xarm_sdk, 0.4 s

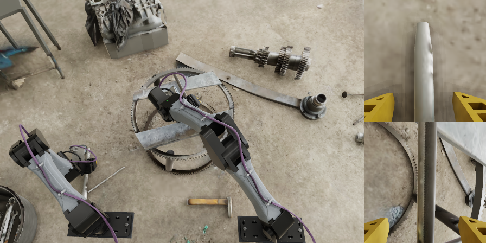R 457 -6 284, 55 -39 -74, 36 -69 63, 62. L 289 487 18, 53 3 -85, 10 -99 3, 51. Camera -40 -7 1205, 42 3 -90, 3 -100 -2
right.set_servo_cartesian([457.4, -6.0, 284.3, 139.4, -13.8, 39.0])
right.set_gripper_position(564)
left.set_servo_cartesian([289.4, 487.5, 17.6, 177.8, -32.0, 6.8])
left.set_gripper_position(470)

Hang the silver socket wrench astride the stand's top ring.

right.set_servo_cartesian([439.2, 11.9, 351.6, 139.7, -15.9, 38.8])
right.set_gripper_position(562)
left.set_servo_cartesian([290.3, 489.6, 12.3, 179.0, -30.7, 6.7])
left.set_gripper_position(314)
